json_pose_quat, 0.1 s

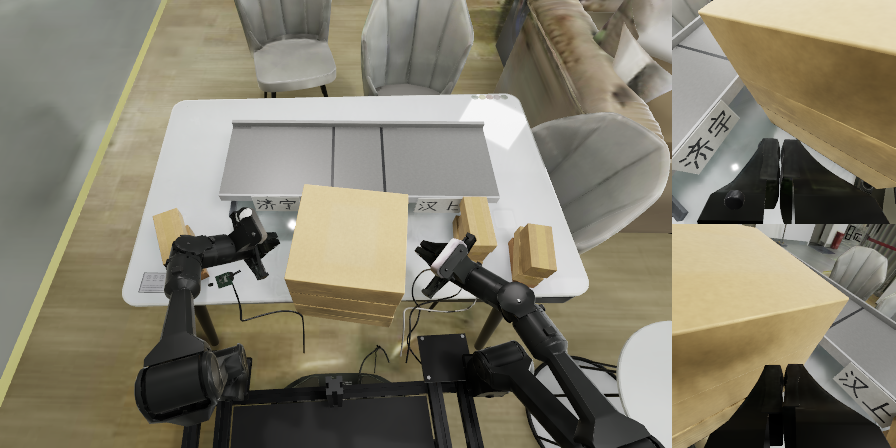R 217 -144 223, 70 59 -41, 71 -64 29, 0. L 262 195 192, 48 -62 -62, -87 -43 -24, 0. Camera -136 49 954, 50 0 -87, -1 -100 -1
{"right": {"position": [0.217, -0.144, 0.223], "rotation": [0.102, -0.733, -0.410, -0.533], "gripper": 0.000}, "left": {"position": [0.262, 0.195, 0.192], "rotation": [0.131, 0.736, -0.516, 0.418], "gripper": 0.000}}

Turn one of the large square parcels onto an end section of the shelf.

{"right": {"position": [0.208, -0.134, 0.225], "rotation": [0.136, -0.730, -0.413, -0.527]}, "left": {"position": [0.256, 0.177, 0.218], "rotation": [0.171, 0.708, -0.520, 0.446]}}
